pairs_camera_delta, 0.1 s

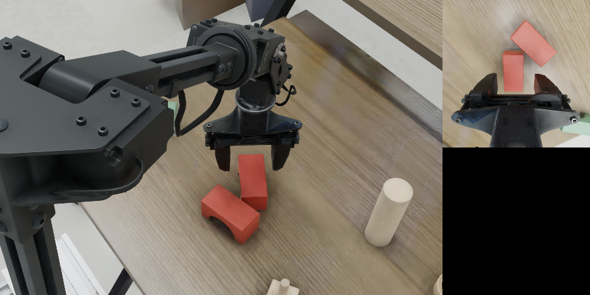R 32 9 630, 0 62 78, -100 3 -2, 48. Camera 576, 0 -61 -80

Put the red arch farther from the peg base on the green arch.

position x=-2 y=-2 z=+9 rotation rx=+0.5 ry=-0.2 rz=+0.3 grip=-1
